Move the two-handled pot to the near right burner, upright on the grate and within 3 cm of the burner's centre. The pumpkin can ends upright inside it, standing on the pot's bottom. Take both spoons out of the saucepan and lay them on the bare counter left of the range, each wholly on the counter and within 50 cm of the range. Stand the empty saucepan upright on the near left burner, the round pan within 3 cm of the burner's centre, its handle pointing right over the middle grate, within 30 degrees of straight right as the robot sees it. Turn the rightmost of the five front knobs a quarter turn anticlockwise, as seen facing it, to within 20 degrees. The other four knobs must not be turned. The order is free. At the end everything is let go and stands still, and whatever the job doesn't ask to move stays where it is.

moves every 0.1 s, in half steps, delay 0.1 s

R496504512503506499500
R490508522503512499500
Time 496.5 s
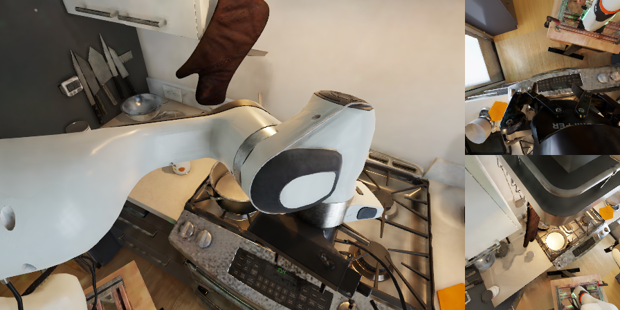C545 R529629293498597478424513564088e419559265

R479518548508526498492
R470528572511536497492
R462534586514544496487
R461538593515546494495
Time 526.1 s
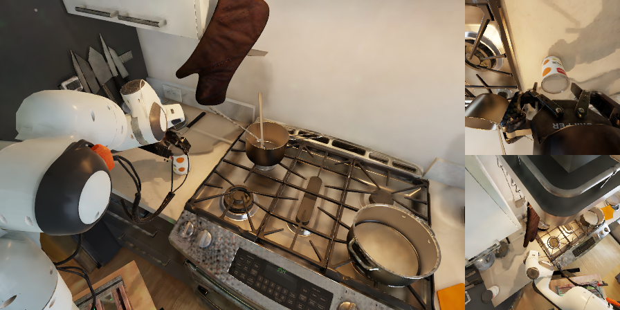C545 R444672428516595528412502547085e429565299

R496528520
R496528520
R496526520
R497526519
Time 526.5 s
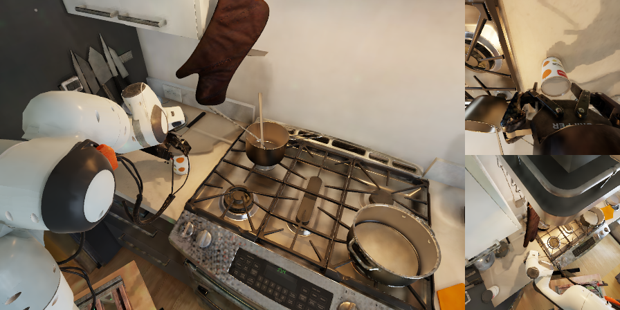C545 R444675428516595528412502547085e430566301

R497528519
R497526519
R496528520
R496528520
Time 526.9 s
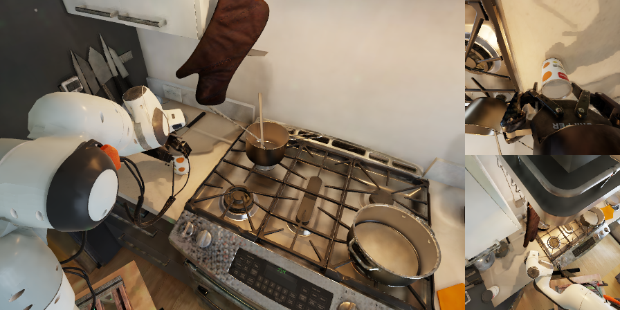C545 R444677428517595528412502547085e431566302

R496526520
R496526520
R497524519
R497520519
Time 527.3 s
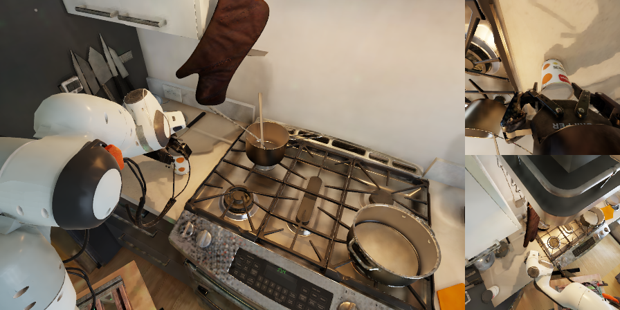C545 R444679428516595528412502547085e431567303

R497516519
R497512519
R496510520
R496510516504498500460
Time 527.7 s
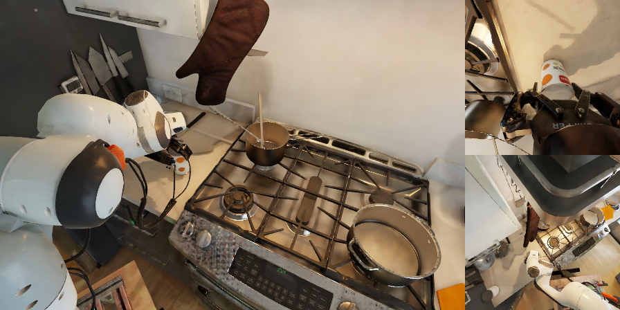C545 R444680429516594529412500547084e432567304

R498508512502500501460
R498504508500500500460
R499500506500500500460
R499500506500500500460
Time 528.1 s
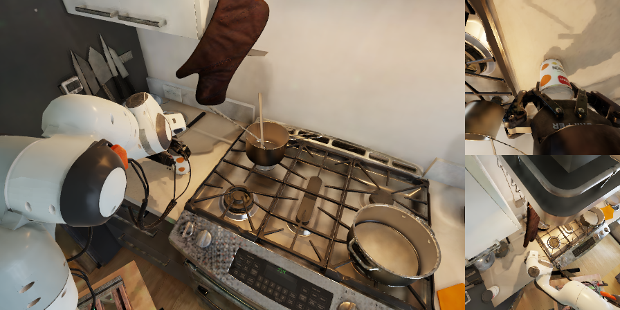C545 R444681430516594530411500546074e432568304

R499500506500500500460
R500500504
hold
hold
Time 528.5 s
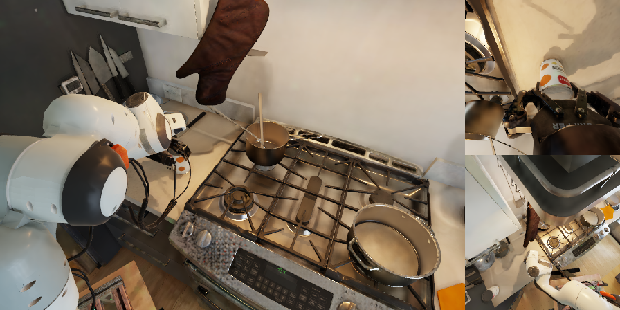C545 R444681430516594530411500546074e432568305

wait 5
R499482490
R495464484
R492424464
R488384446
R513356421
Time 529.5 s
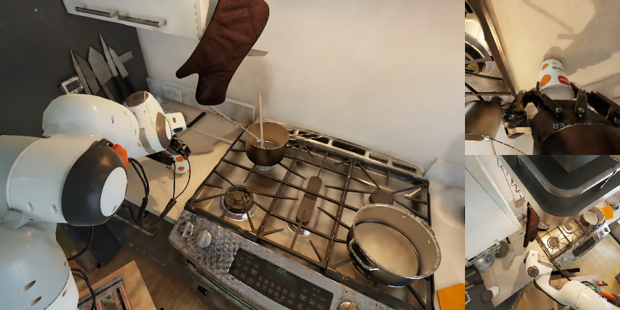C545 R442676429514594530412498547074e430566301

R519376424
R543382405499498493490
R560416405
R576438407
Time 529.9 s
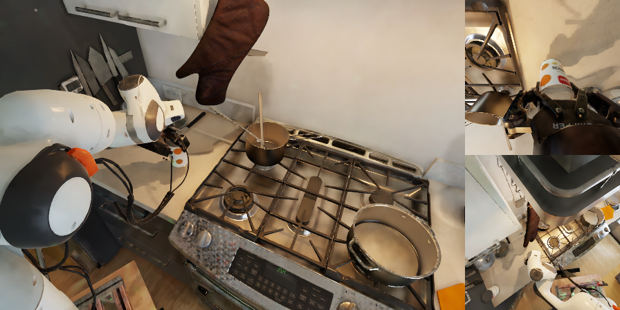C545 R448662421515594530412499547074e424562291

R586452412
R566464429
R564466432
R563464434
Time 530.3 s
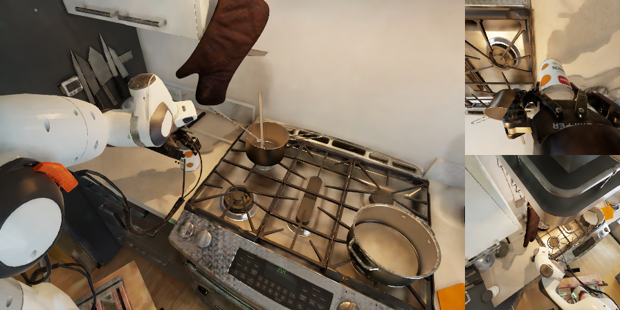C545 R459660414516594529412500547074e422560285

R571462432
R559462441
R562462440
R563462439
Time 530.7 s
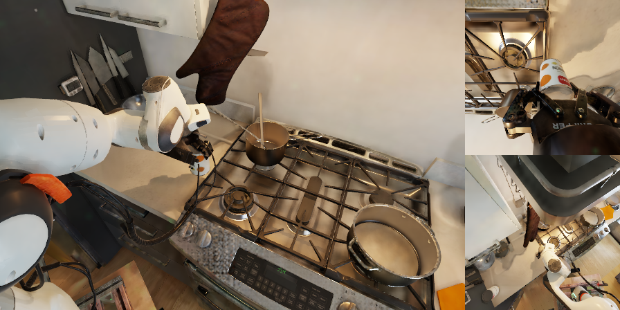C545 R469658408516594529412501547074e422560282

R569460435
R557462442
R557462440
R558462438
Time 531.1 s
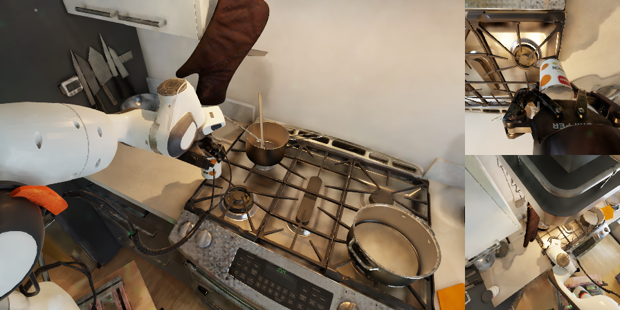C545 R482656401517594529412501547074e422559280

R565460435
R552462442
R554462443
R556462444
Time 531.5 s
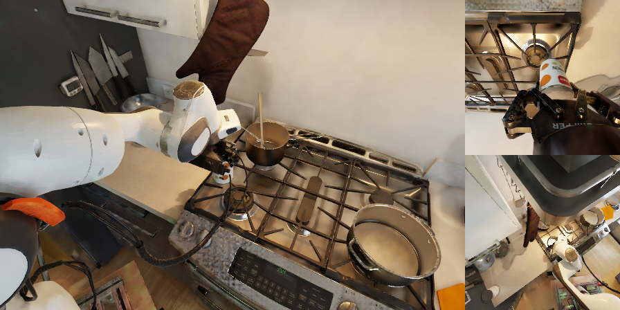C545 R491655395517594528412501548074e422559278

R563460439
R551460448
R555458448
R556456451
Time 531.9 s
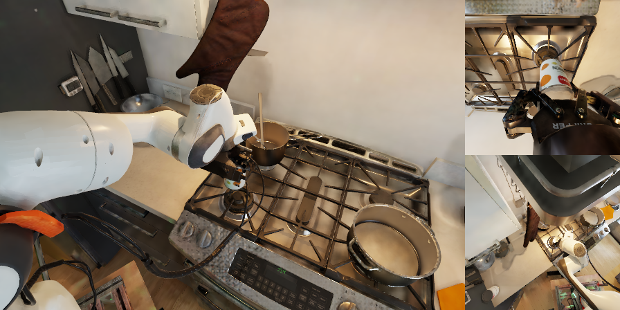C545 R501654388517594528412502548074e423559277

R566454449504496502490
R552456458504496502490
R557456458504496502490
R560456460505496503490
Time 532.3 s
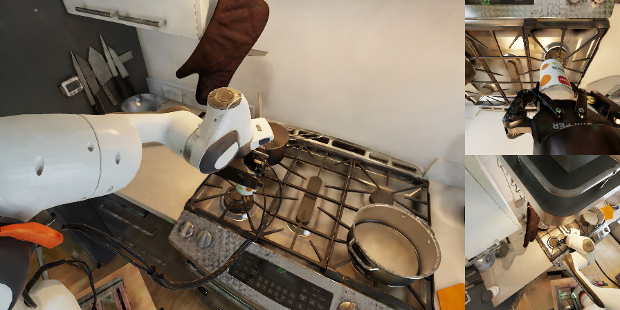C545 R512652380517595528412502548074e425559276

R569456458505496503490
R558460468506496501490
R563462468504494500490
R566464467504494502490
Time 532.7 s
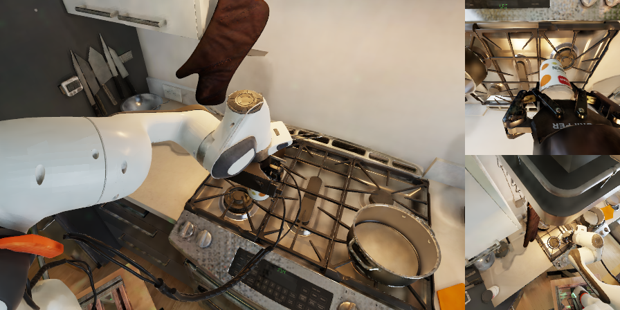C545 R521650374517594528413502548074e426559276

R574462465504494502490
R563464473505496503490
R565464472506496501490
R568462471506494501490
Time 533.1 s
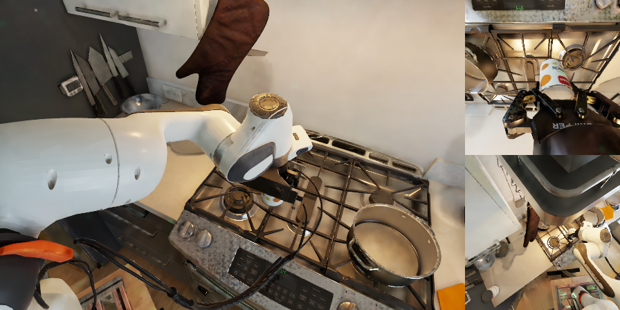C545 R533648368517595528413502548074e430560277

R575462466506494501490
R563462473504494502490
R566462470504494502490
R570462472506494501490
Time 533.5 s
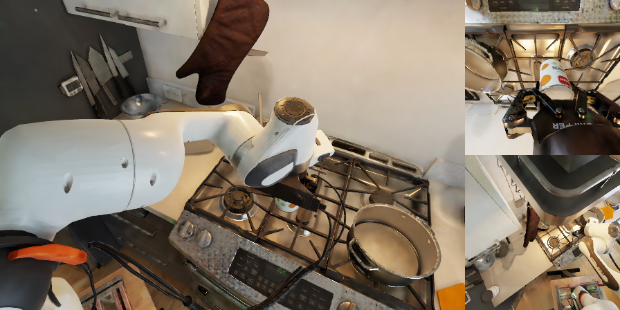C545 R542647362517595527412502548074e434561278

R576460469506494501490
R563464475506496501490
R569464474506496501490
R571464475506494501490
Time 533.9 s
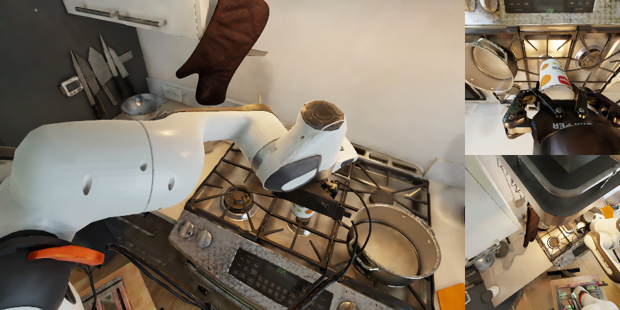C545 R554646356517595527413502549074e439562281

R580462470506494501490
R567464477506494501490
R571464477508494502490
R574466477508494502490
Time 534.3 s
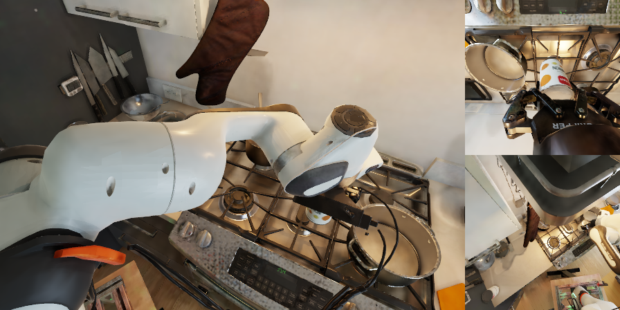C545 R563645350517595526413502549074e444564283

R583464472509494500490
R570466479507494499490
R573468478507494499490
R578468478507494499490
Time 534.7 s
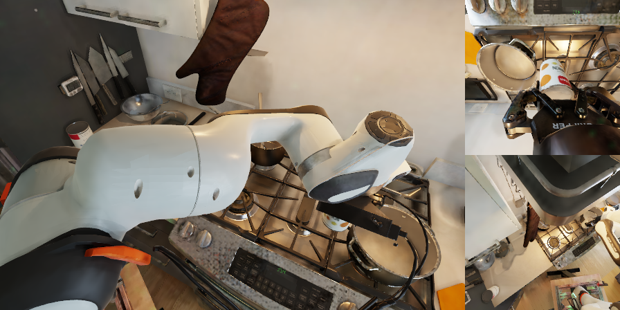C545 R574644345517595526413502549074e451567285

R586466476509494500490
R572466480509494500490
R578468478509494500490
R581470480509494500490
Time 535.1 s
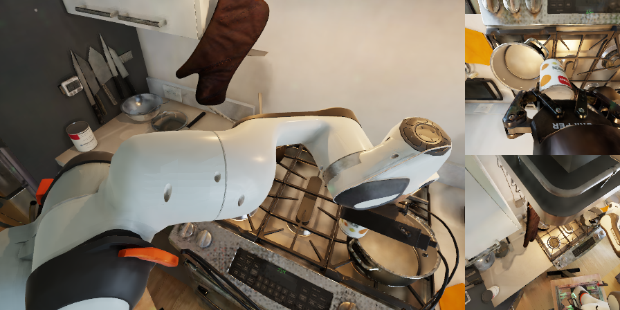C545 R584644340516595526413502549074e459571287

R589470478509494500490
R576470482507494499490
R576488482508494498490
R575502484508494498490
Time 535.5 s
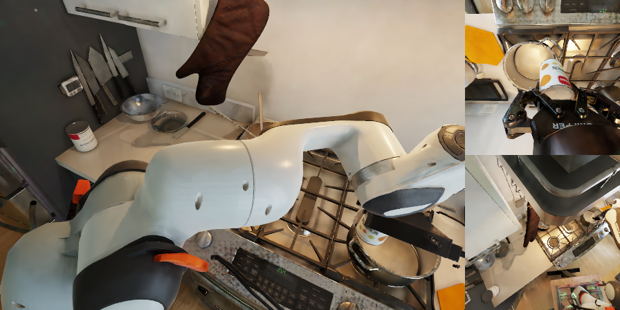C545 R595645335516595526413502549074e467578289

R578514481510492499490
R564508487510494499490
R548522492510494499490
R532534499510494499490
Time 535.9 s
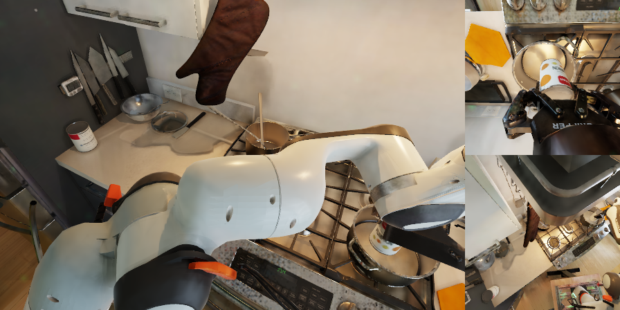C545 R604652331516595525413502549074e474584290

R522542505510494499490
R521532507511494497490
R521524507512496495490
R519514506513496493490
